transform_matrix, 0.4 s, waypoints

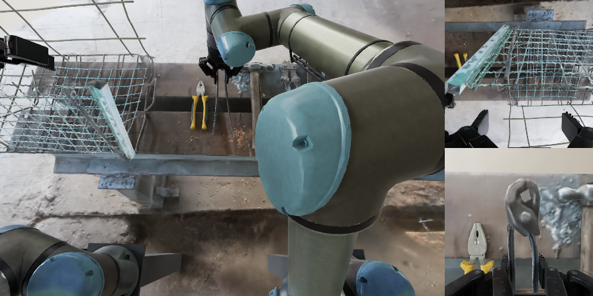R 600 20 79, 0 0 -100, 0 -100 0, 36. L 372 357 413, 45 -1 -89, 2 100 0, 88. Camera 73 -2 763, 38 2 -93, 2 -100 -1
right matrix: 1.000 0.000 0.001 0.600 0.000 -1.000 -0.004 0.020 0.001 0.004 -1.000 0.079; gripper: 0.036
left matrix: -0.891 0.020 0.453 0.372 0.016 1.000 -0.013 0.357 -0.454 -0.004 -0.891 0.413; gripper: 0.088

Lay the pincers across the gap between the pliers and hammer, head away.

right matrix: 1.000 0.002 0.001 0.601 0.002 -1.000 -0.003 0.020 0.001 0.003 -1.000 0.037; gripper: 0.000
